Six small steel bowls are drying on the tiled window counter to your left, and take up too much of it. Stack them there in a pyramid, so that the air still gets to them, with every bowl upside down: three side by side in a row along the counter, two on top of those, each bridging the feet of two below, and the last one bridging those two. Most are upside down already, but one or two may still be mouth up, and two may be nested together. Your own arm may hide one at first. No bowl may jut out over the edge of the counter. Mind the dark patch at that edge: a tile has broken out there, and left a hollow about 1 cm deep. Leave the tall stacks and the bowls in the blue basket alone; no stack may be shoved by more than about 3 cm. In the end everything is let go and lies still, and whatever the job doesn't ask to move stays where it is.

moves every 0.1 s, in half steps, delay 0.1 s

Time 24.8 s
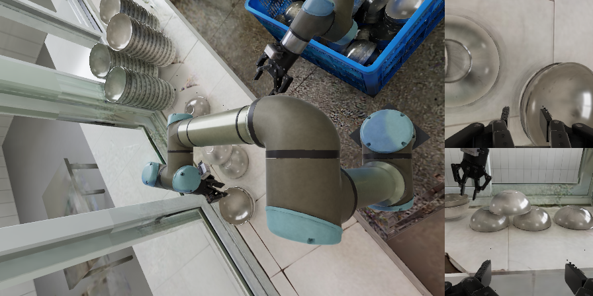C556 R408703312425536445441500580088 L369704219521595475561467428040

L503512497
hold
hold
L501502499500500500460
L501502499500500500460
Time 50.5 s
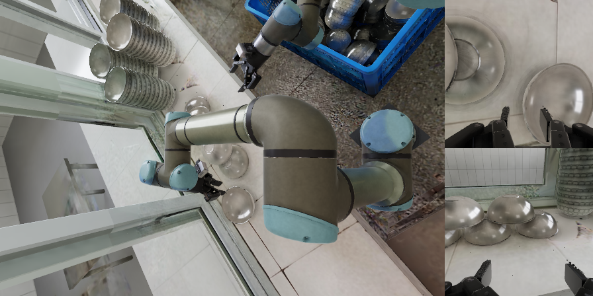C556 R380703323417536457454500589088 L368705220521595475561468428040

L509548487
L509544487
L507526493
L504514496
hold
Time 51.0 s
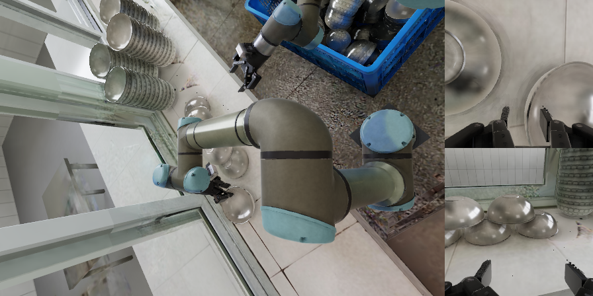C556 R380703323417536457454500589088 L369712218521595475561467428040

hold
L501502499500500500460
L501502499500500500460
L499502499500500500461
L499500499500500500476
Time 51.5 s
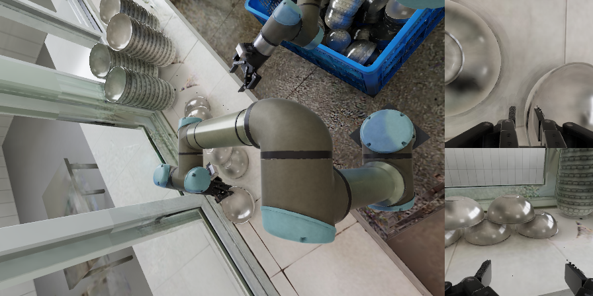C556 R380703323417536457454500589088 L369713218521595475561467428010

L499500499500500500490
hold
hold
L500484500
L500468503
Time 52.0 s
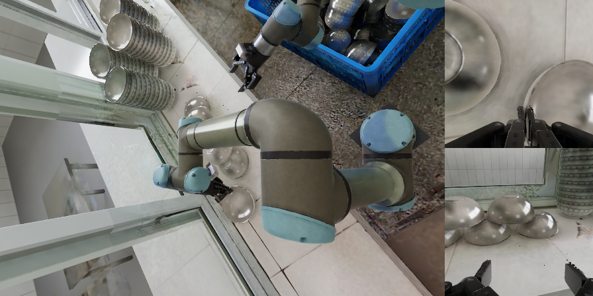C556 R380703323417536457454500589088 L369712217521595475561467428005

L505438530
L509420558
L515414599
L518420618
L522442641
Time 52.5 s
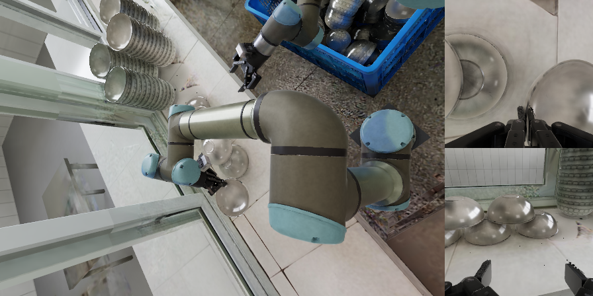C556 R380703323417536457454500589088 L371699229522594475561467428005

L523460648
L526484653
L528492652
L528504652
L526510651
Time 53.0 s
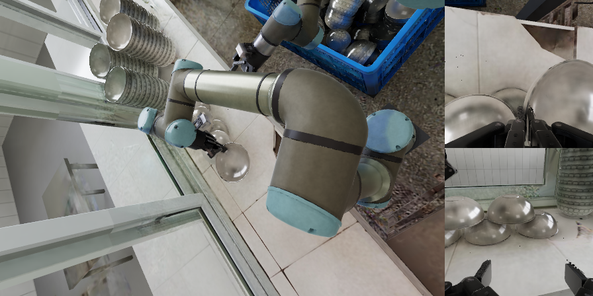C556 R380703323417536457454500589088 L377692265521594475561467428005

L525538644
L524560635
L521582610
L517584590
L510570551
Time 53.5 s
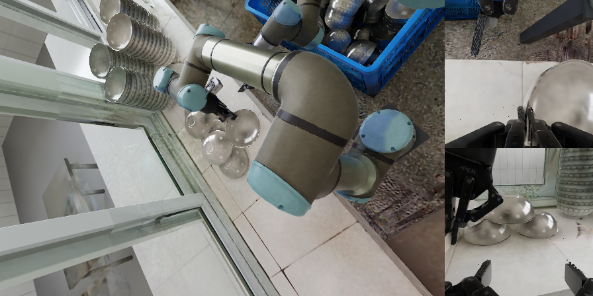C556 R380703323417536457454500589088 L382705293521595475561467428005

L505556527
L502528504
L500514503
hold
hold
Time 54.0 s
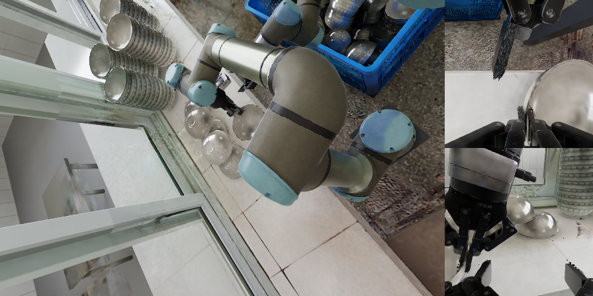C556 R380703323417536457454500589088 L382712296521595475561467428004

L500500503500500500526
L501500501500500500526
L501500501500500500526
L500500500500500500514
hold
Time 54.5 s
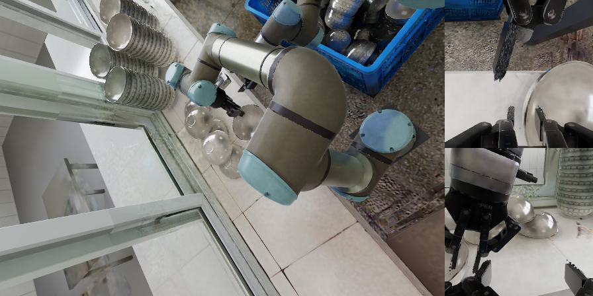C556 R380703323417536457454500589088 L383712296521595475561467428030

hold
hold
R512498487503498500460 L496484504
R522498474504496501460 L493468507
R548494443510492501460 L484446518
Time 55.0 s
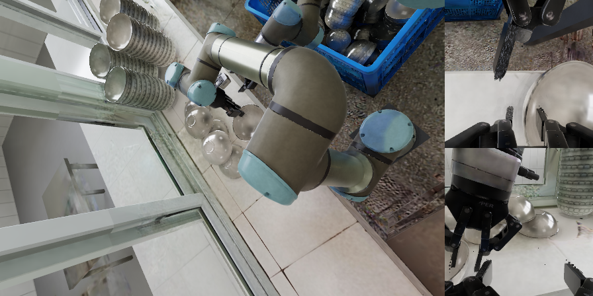C556 R381704321418537457454499589070 L382710297521594475561467428030

R564488423513488504470 L477434522
R584484398519486504485 L436436536
R593484389520484505494 L402450546
R599482382521484506500 L381464551
R599484382521484506500 L388468546
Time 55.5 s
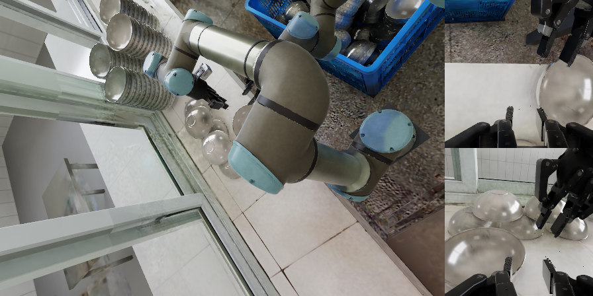C556 R399702300421540453445487582040 L367698305521595475561467428030

R590484392519484506500 L418478532
R582486401516486504500 L441484522
R560488430511490502500 L476494508
R545492446510494501500 L489496503
R521494478504496501500
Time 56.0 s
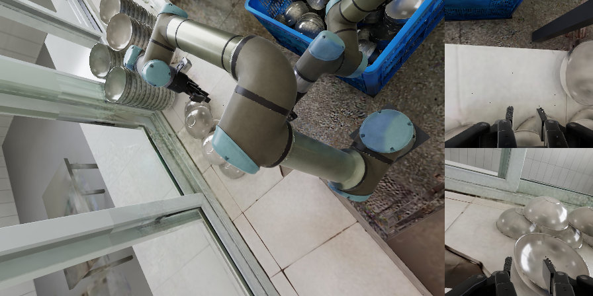C556 R414700282424544451438477575040 L354694310521595475561467428030

R511496488
R501496499
hold
hold
R487502488
R470508477
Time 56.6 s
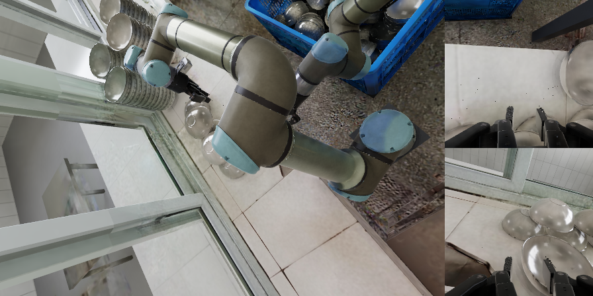C556 R416699280425544451437475574040 L354694310521594475561467428030

R444524461
R432536453
R441540461
R457536473
R473532485
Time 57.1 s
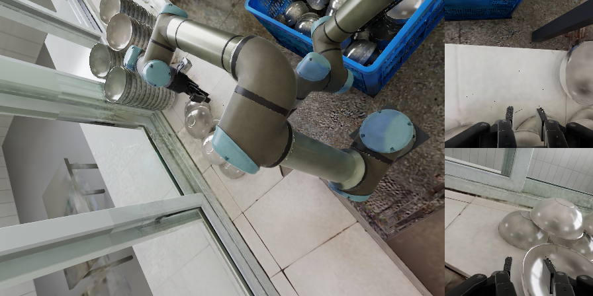C556 R404706272425544451437475574040 L354694310521594475561467428030

R474530484
R486520492
R493508496
hold
hold
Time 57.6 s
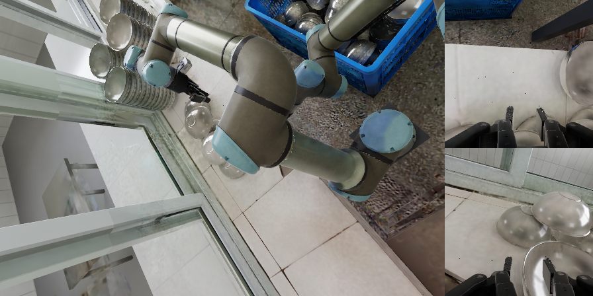C556 R400709270425544451437475574040 L354694310521594475561467428030

R500500500500500500460
R500500500500500500460
R500500500500500500462
R500500500500500500478
R500500500500500500492
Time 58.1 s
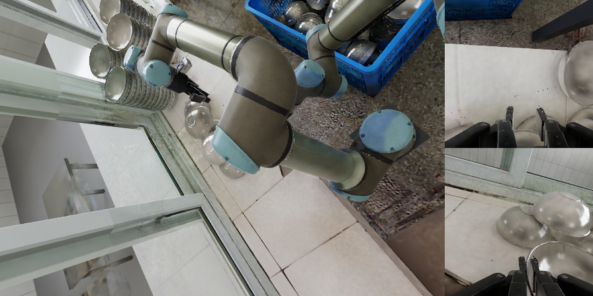C556 R400709270425544451437475574007 L354694310521594475561467428030

R500500500500500500493
R500500500500500500493
R500482500500500500493
R500462500
R500416500
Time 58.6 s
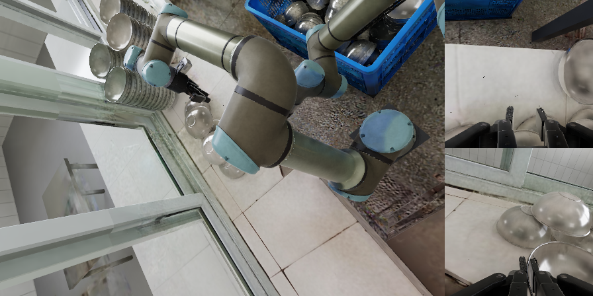C556 R400708270425544451437476574007 L354694310521594475561467428030

R499382499
R496352507512498508494
R492346517523494516494
R484386543555484538494
R477432563577476553494
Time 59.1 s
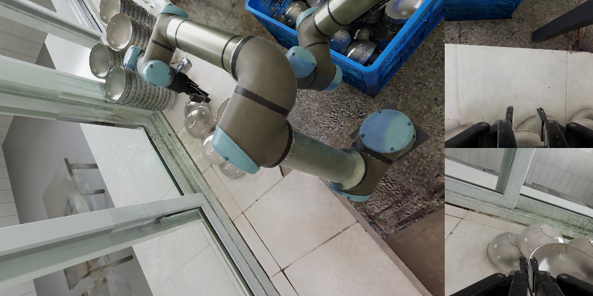C556 R399679273423544454437460567007 L354694310521594475561467428030

R470472579596470565494
R470472579597470563494
R473478579598472562494
R473486579598476562494
R477504574601484559494
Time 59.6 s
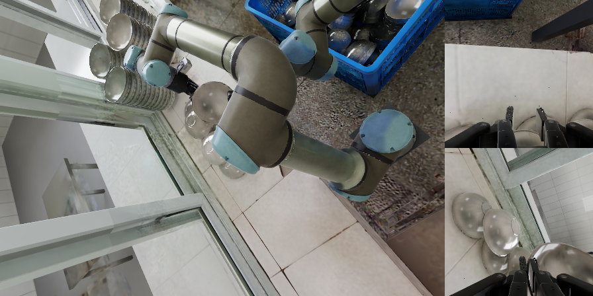C556 R393673290412533465465406500007 L354694310521594475561467428030

R481518570604490556494
R489544564606504550494
R493556560608512549494
R500578552606526547494
R503590547603534548494
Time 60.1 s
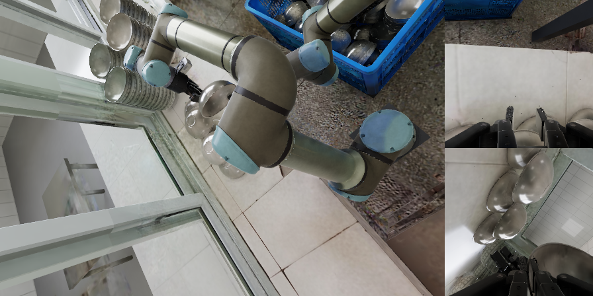C556 R390682305402514489499432427007 L354694310521594475561467428030

R507600542601540548494
R507600542601540548494
R510598539599540546494
R511598538598540545494
R505592524576532536494
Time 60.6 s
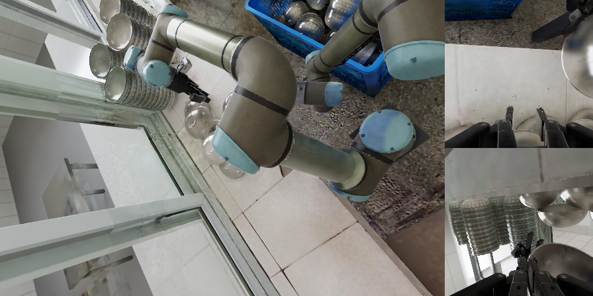C556 R392703314405473516484501401006 L354694310521594475561467428030

R498588511557524526494
R492568500532512513494
R494556497520508508494
R497536497507502501494
R499528499
